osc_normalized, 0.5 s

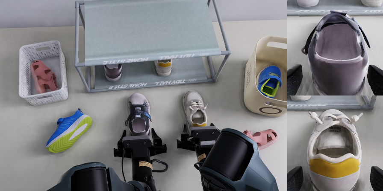R 278 -175 25, 86 1 -51, 2 -100 3, 84. L 258 26 27, 89 8 -45, 8 -100 -2, 87. Camera 9 8 855, 43 0 -90, 0 -100 0

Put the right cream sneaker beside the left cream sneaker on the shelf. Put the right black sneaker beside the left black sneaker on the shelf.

[-0.002, -0.001, -0.002, 0.000, 0.000, 0.000, -0.70, -0.002, -0.002, 0.001, 0.000, 0.000, 0.000, -0.77]
